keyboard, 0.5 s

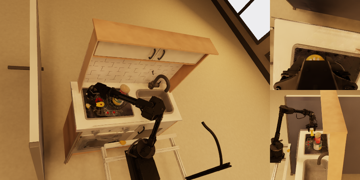R 124 863 514, -1 100 0, -44 -1 90, 39. Camera 912, 32 75 58, 92 -40 0

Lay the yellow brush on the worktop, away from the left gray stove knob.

> a28 f10 w21 q20 x13
